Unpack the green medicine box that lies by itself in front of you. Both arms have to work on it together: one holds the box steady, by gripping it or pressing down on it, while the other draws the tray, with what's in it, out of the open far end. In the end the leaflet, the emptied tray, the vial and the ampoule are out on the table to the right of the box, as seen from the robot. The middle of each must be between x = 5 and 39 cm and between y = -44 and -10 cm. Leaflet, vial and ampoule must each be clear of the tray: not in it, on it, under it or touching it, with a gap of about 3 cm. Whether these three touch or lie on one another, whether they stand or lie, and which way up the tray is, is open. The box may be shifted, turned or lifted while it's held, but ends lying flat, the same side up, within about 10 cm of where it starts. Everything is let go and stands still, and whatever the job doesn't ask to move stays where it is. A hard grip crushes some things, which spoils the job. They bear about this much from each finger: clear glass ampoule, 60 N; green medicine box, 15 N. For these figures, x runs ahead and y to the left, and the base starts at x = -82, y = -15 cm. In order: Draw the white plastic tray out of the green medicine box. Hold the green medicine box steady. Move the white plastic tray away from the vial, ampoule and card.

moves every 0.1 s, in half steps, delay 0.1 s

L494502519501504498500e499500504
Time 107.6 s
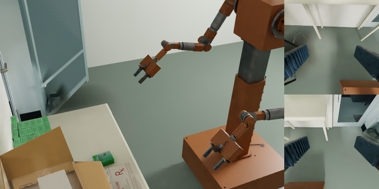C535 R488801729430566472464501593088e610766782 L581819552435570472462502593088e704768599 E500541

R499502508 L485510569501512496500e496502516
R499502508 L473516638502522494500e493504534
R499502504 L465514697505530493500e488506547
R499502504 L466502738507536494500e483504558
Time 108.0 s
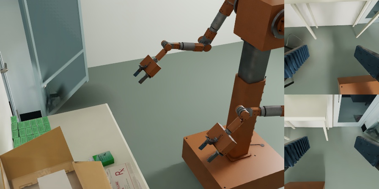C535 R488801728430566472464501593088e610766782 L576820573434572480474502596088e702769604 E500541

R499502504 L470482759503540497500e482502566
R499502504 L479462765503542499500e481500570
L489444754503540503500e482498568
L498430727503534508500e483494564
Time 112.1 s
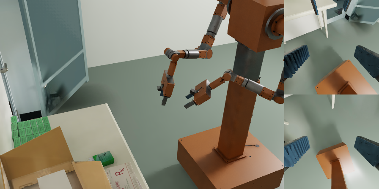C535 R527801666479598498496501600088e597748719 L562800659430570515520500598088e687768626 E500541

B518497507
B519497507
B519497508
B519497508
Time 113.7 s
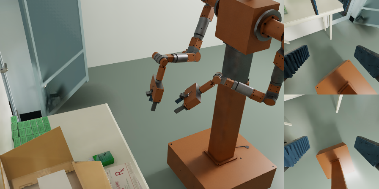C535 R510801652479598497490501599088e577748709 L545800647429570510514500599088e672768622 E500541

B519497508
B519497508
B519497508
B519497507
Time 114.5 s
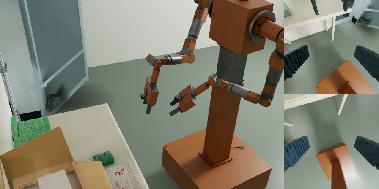C535 R501801645479598497487501599088e567748704 L537800641429570508511500599088e665768620 E500541

B519497507
B519497507
B519497507
B518497508
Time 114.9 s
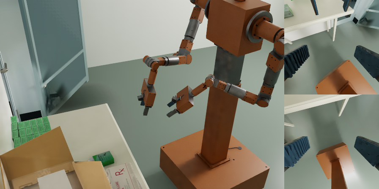C535 R497801641479598496486501599088e562748701 L533800638429570507510500600088e661768618 E500541

B518497508
B518498508
B518498508
B519498507
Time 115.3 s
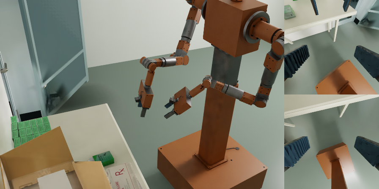C535 R494801637479598496484501599088e558748698 L529800635429570506508500600088e658768617 E500541

B519498507
B519498507
B519498507
B519498508
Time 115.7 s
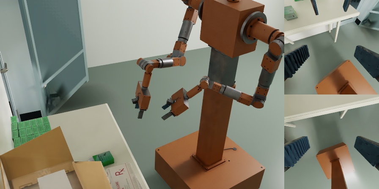C535 R489801634479598496483501598088e553748696 L525800632428570505507500600088e654768616 E500541

B519498508
B519499508
B518499508
B518499507
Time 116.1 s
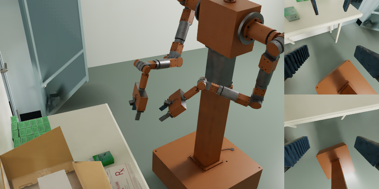C535 R486801630479598495481501598088e548748693 L522800628428570504505500600088e650768615 E500541

B518499507
B519499507
B519499508
B519499508
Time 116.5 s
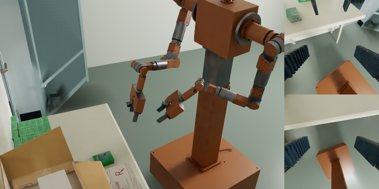C535 R482801626479598495480501598088e543748690 L518800625428570503504500600088e647768613 E500541

B519499508
B519499508
B519499507
B519499507
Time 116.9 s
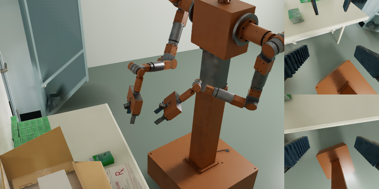C535 R478801622479598495478501598088e538748687 L514800621428570502502500600088e643768611 E500541

B519499507
B519499507
B518499508
B518498508
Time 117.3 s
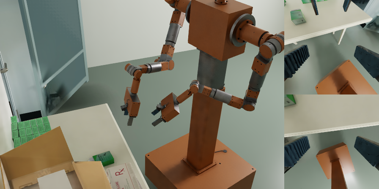C535 R474801618480598494477501597088e534748683 L510800618428570501501500600088e639768610 E500541

B518498508
B519499508
B519499507
B519499507
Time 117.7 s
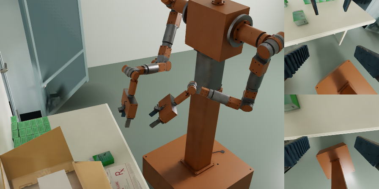C535 R471801614480598494475501597088e529748680 L507800614428570500500500600088e636768608 E500541

B519499507
B519499508
B519499508
B519499508
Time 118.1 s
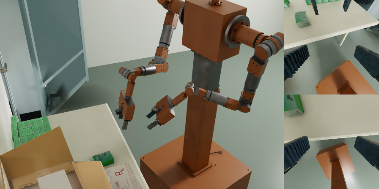C535 R467801610480598494474501597088e525748677 L503800611428570499498500600088e633768606 E500541

B519499508
B519499507
B519499507
B519498507
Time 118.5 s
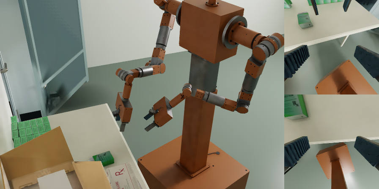C535 R464801605480598494473501596088e520748673 L500800607428570498497500600088e629768605 E500541

B519498508
B519498508
B519499508
B519499507
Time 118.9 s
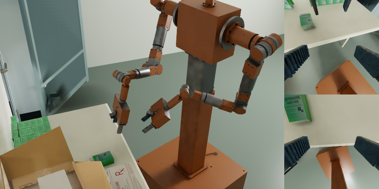C535 R460801601480598493471501596088e516748670 L496800603428570497495500600088e626768603 E500541

B518499507
B518499507
B518499508
B519499508
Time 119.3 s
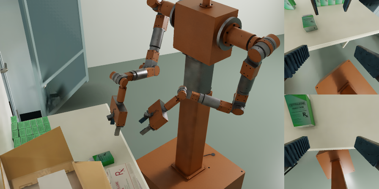C535 R457801597480598493470501595088e511748666 L493800600428570496494500600088e622768601 E500541

B519499508
B519499508
B519499507
B519499507
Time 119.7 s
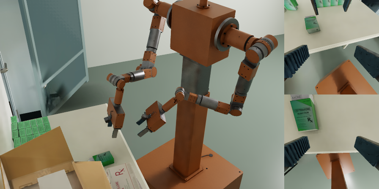C535 R454801592480598493468501595088e507748663 L490800596428570495492500600088e619768599 E500541

B519498507
B519498507
B519498508
B519499508
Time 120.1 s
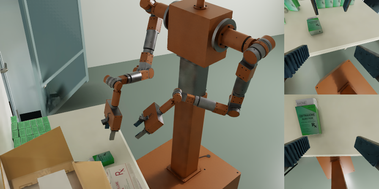C535 R450801588480598492467501594088e503748659 L486800592429570494491500600088e616768597 E500541

B519499508
B519499508
B519499507
B519499507
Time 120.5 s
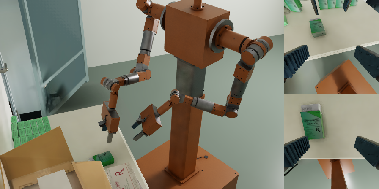C535 R447801583480598492466501594088e499748655 L483800588429570493489500599088e612768595 E500541

B519499507
B519499508
B519499508
B519499508
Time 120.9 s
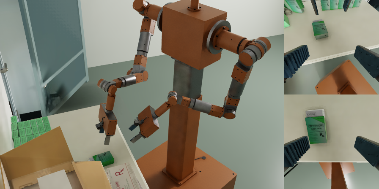C535 R444801579480598492464501593088e495748652 L480800584429570492488500599088e609768593 E500541

B519498508
B519498507
B519498507
B519499507
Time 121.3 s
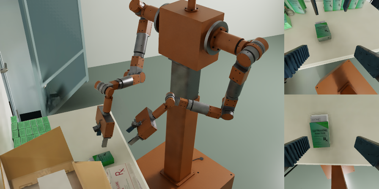C535 R441801574481598492463501593088e490748648 L477800580429570490486500599088e606768590 E500541

B518499507
B518499508
B518499508
B519499508
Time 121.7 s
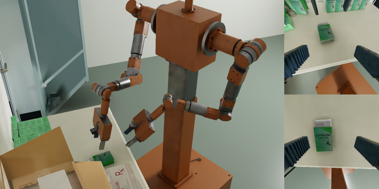C535 R438801570481598491462501592088e486748644 L474800576429570489485500599088e603768588 E500541

B519499508
B519499507
B519498507
B519498507
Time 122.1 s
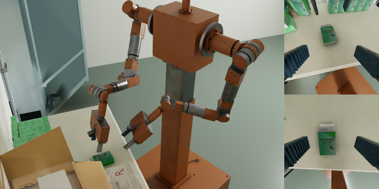C535 R436801565481598491460501592088e483748640 L471800571429570488483500599088e599768586 E500541

B519498507
B519499508
B519499508
B519499508
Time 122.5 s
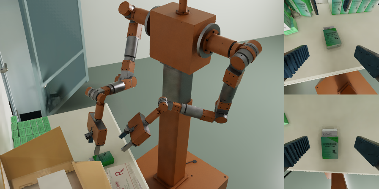C535 R433801561481598491459501591088e479748636 L468800567429570487482500598088e596768584 E500541

B519499508
B519499507
B519499507
B514499505
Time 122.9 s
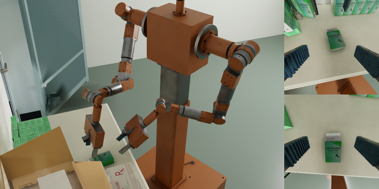C535 R430801556481598490458501591088e475748632 L465800563430570486481500598088e593768581 E500541

B509499503
hold
hold
hold
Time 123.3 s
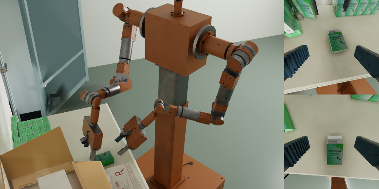C535 R428801553481598490457501590088e473748630 L464800561430570486480500598088e591768580 E500541

hold
R499510501500500500489 L491508503499498499494
R500520503500502500489 L484516507499494499494
R498522504501502501495 L481518509500492500500
R498522504 L483520511500492500500
R498522504 L483520511501492499500
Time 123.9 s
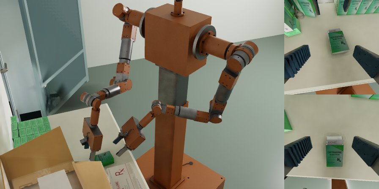C535 R428804554481598491458500591079e473749630 L461804562431570482476501597084e589767584 E500541

R500522506 L483520511501492499500
R501520504 L483518508500492500500e484490529
R500516503 L487514507
R500514503 L488512508501496501500
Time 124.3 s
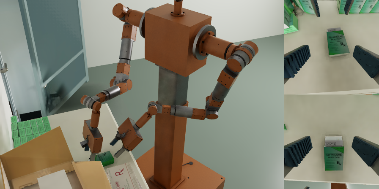C535 R428808554480598491458500591078e473750632 L458808564432570478470501595084e585765589 E500541

R498514504 L489514505500494500500
R500514503e490506510 L490514507500494500500
R500512503e490506507 L489510505500494500500
R497512503 L491512505e490500490
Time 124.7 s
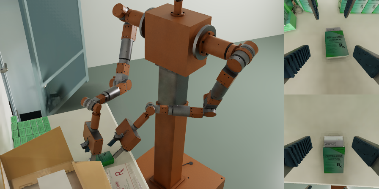C535 R428811555481598491458500591078e472751633 L455810565433570476466501594084e583764591 E500541

R499510501 L491510505500498500500e492504483
R500510503 L491508503500498500500
R500508503 L493506504500496500500
R499506501 L493506504
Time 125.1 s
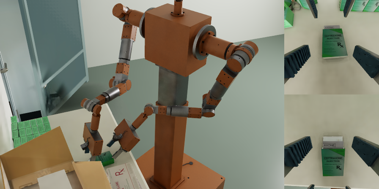C535 R427813555480598491458500591078e471751634 L454813566434571474464500593084e581764591 E500541

R499506501 L493506504e493502487
R500508503 L496506501500498500500e493502484
R500508500 L493502501
R500506500 L494506503500496500500
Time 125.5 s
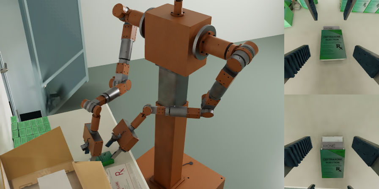C535 R427815556480598491458500591078e471751634 L452814567434570473462500593084e579764590 E500541

R500506503 L494506503
R500506503 L494504503e493500490
R500506503 L496506501500498500500e493502487
R500506500 L494506503
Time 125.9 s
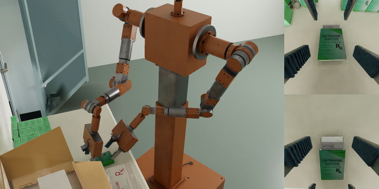C535 R427816556480598491458500591078e471752635 L451815567435570472460500592084e578763590 E500541

R500508500 L494506503500498500500
R500506500 L496504504
hold
hold
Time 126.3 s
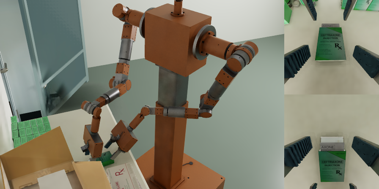C535 R427817556480598491458500591078e471752635 L451816568435571471460500591084e577763589 E500541

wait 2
R500504500 L499504499
R501508501 L497508497500498500500
R501508501 L499508496
R501508501 L499506499
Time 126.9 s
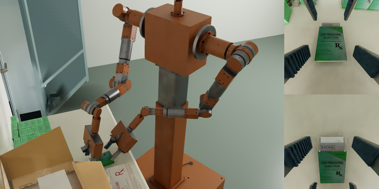C535 R427818556480598491458500591078e471752635 L450817567435571471459500591084e577763589 E500541

R500506500 L499504499
R500506500 L499506499e496504484
R500506500 L499508499e496504482
R501508501 L497506497
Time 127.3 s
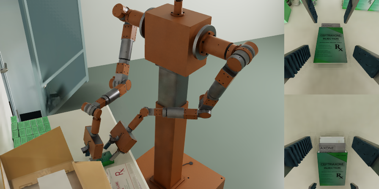C535 R427819556480598491458500591078e471752635 L449818567435570471458499591084e576763588 E500541

R501508501 L499508496499498499500
R500506500 L499504499
R500506500 L497504500
R500506500 L496506498
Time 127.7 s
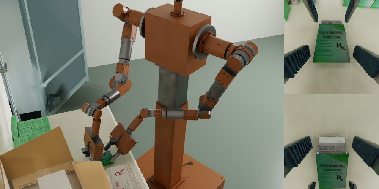C535 R428821556480598491458500591078e471752635 L450820567436571470458501591084e576763587 E500541

R500508500 L497508497
R500508500 L497506497e496502484
R501506501 L499504499e499502484
R500506500 L494502500
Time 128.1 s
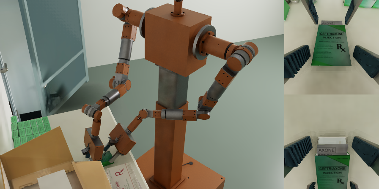C535 R427822556480598491458500591078e471752636 L448820566436570470458500591084e574763586 E500541

R500506500 L496506498
R500508500 L496506498
R500508500 L496508498
R500506500 L499506499
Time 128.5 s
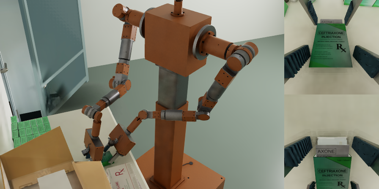C535 R428824556480598491458500591078e471752636 L448822566436571470458500591084e574763584 E500541

R500506500 L499504499
R500506500 L497506497
R500508500 L496508498
R500508500 L496506498
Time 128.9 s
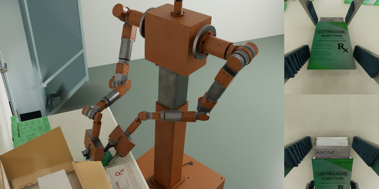C535 R428825556480598491458500591078e471753636 L448823566436571470458501591084e573763584 E500541

R500504500
hold
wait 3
R500500500500500500495 L500502500500500500495
R500500500500500500495 L500500500500500500495
